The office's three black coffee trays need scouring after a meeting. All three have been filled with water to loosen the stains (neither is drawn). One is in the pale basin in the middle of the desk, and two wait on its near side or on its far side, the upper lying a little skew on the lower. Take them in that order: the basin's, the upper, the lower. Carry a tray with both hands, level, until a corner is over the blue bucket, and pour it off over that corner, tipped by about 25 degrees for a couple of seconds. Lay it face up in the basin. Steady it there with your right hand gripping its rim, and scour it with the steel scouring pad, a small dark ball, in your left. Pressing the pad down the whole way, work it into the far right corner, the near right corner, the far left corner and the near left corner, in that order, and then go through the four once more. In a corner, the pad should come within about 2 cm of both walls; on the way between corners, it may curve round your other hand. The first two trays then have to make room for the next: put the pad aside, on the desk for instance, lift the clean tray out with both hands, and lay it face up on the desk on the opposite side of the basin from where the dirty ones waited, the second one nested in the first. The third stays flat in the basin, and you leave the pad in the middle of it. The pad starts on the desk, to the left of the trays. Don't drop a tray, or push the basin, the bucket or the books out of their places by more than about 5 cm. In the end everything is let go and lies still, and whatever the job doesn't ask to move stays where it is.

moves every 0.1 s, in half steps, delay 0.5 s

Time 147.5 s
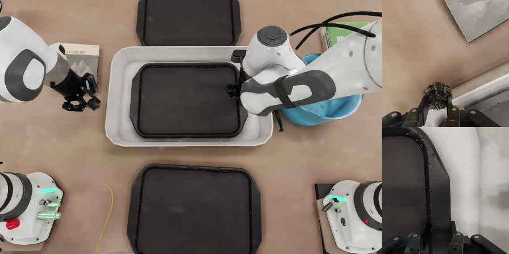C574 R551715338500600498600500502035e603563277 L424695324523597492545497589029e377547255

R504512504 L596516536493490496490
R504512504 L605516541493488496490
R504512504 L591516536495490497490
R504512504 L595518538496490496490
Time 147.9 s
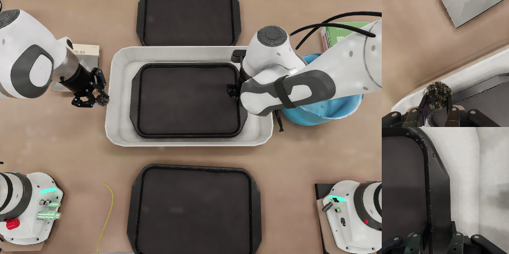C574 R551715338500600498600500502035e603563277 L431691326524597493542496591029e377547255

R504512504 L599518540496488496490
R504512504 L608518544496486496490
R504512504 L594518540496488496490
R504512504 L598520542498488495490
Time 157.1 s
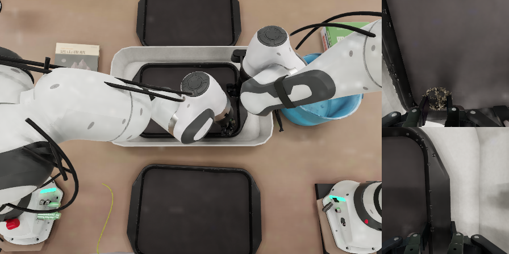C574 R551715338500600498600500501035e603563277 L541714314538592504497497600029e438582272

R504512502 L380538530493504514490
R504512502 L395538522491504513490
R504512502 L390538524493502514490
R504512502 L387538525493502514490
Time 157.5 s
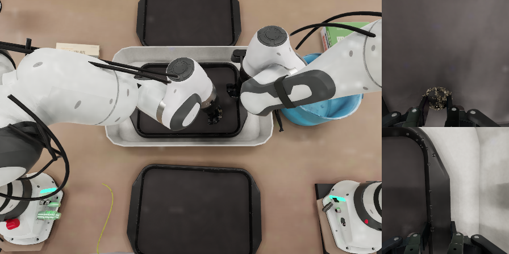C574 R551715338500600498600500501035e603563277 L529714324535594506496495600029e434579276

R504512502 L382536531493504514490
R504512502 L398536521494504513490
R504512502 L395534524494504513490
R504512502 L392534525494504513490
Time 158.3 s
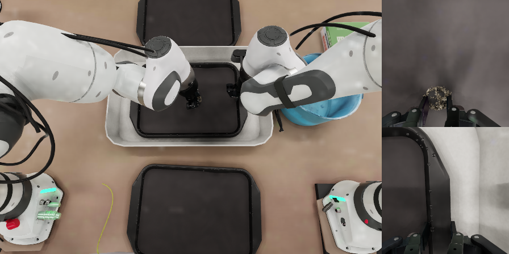C574 R551715338500600498600500501035e603563277 L509714338528596505496496600029e427574281

R504512502 L388532532494506513490
R504512502 L403532521494506513490
R504512502 L399532524494506513490
R504512502 L396532525494506513490
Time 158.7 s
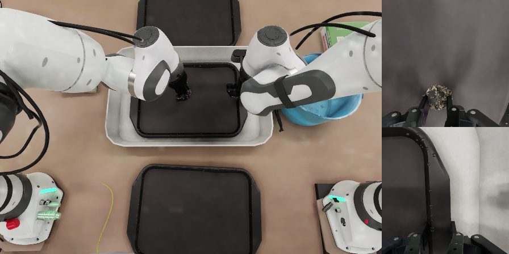C574 R551715338500600498600500501035e603563277 L499714345526597505496496600029e424573283

R504512502 L392530529494504513490
R504512502 L408530519495504511490
R504512502 L405530520495504511490
R504512502 L405530520495506511490
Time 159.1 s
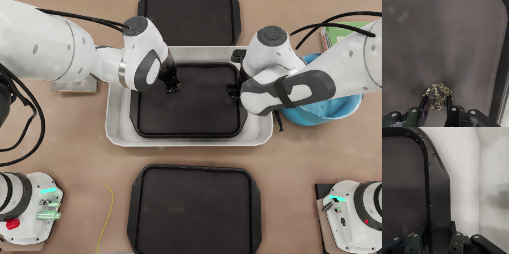C574 R551715338500600498600500501035e603563277 L489714352523597504496496600029e421572285

R504512502 L404530522495506511490
R504512502 L407530521493506510490
R504512502 L414530516493506510490
R504512502 L429528507494506508490
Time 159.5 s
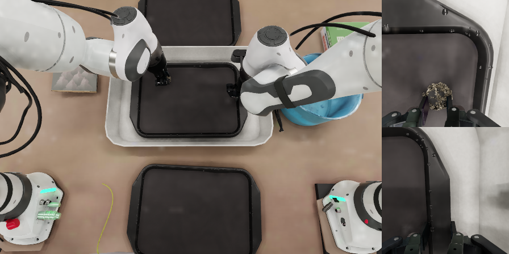C574 R551715338500600498600500501035e603563277 L479714359520598504496496600029e418571287

R504512502 L441528502495504506490
R506512501 L449528499495504506490
R509512500 L450528502496504504490
R509512500 L453526501496504504490
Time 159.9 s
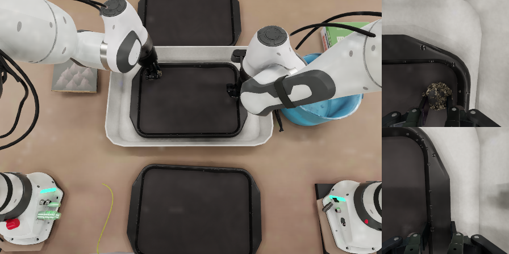C574 R551715338500600498600500501035e603563277 L470714365517598504496496600029e416571289

R510512498 L452526503496504504490
R512512499 L452526503496504504490
R513512497 L451526505496504504490
R513512497 L450526506497504505490
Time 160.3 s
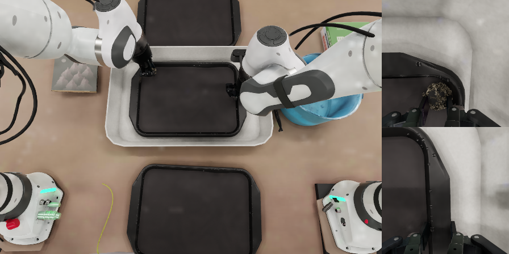C574 R550715338499600498600501501035e603563278 L465714367516599503496497600029e415571290

R513512497 L454526506498504504490
R513512495 L458528504
R513512495 L461528503
R513512495 L463528502
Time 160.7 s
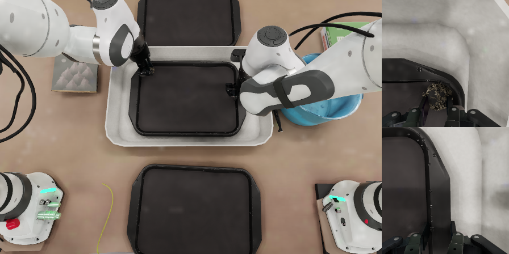C574 R550715338499600499600501501035e603564278 L463714368516599503497498600029e414571291

R514512494 L463528502
R514512494 L463528502
R514512494 L463528502
R514512494 L463526502
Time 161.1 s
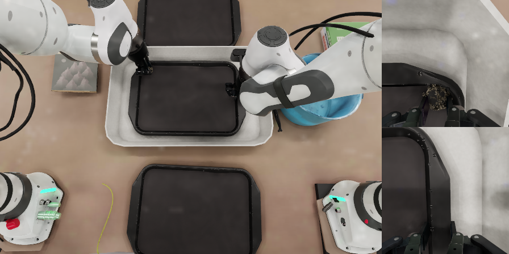C574 R549715339498600499600502500035e603564278 L462714368515599502497498600029e414571291

R514512494 L465526476
R514512494 L464526451
R514512494 L465526422
R514512494 L468526393
R514512494 L469528373496504504490
R514512494 L469528360494502504490
R514512494 L469528355494500504490
R514512494 L467528354494498504490
R514512494 L467528381494498504490
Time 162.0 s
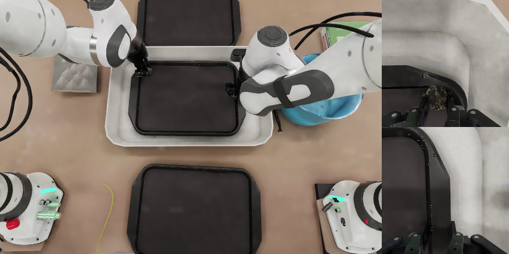C574 R549715339498600499600502500035e603564278 L461714367515599503497497600029e413570291

R514512494 L467528381494498504490
R514512494 L467528381494498504490
R514512494 L467528372
R514512494 L467526390496498504490
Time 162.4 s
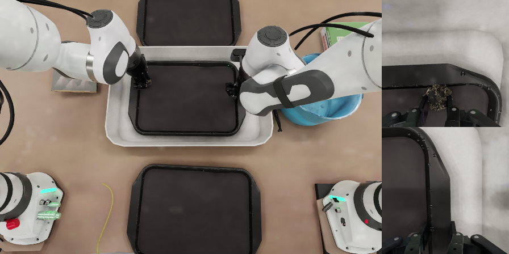C574 R549715339498600499600502500035e603564278 L462714353515599504500496600029e412565284

R514512494 L467526386496498504490
R514512494 L467526381496498504490
R514512494 L466526383496498504490
R514512494 L466526385496500504490
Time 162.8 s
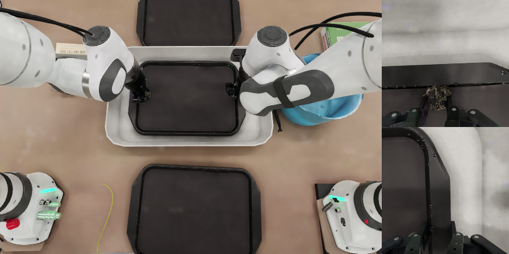C574 R549715339498600499600502500035e603564278 L462714340516599503500497600029e410562279

R514512494 L465526391495500506490
R514512494 L465526404495500506490
R514512494 L467526414496498507490
R514512494 L467526423497498505490
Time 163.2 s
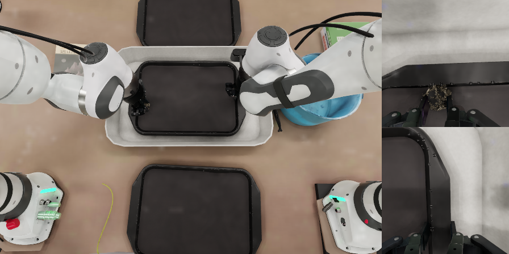C574 R549715339498600499600502500035e603564278 L462714328516599503500497600029e409559275

R514512494 L467524428497498505490
R514512494 L486524455
R514512494 L507524481496500503490
R514512494 L530524508496498500490
